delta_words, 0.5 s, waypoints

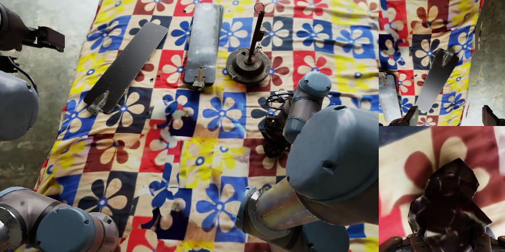R 346 857 409, 0 100 1, -95 0 31, 58. L -322 447 424, 3 87 50, -100 1 4, 88. Camera 873, 2 89 45, 100 -2 0

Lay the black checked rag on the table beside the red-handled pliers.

R down 1 near 1 tipaway 0 open 12
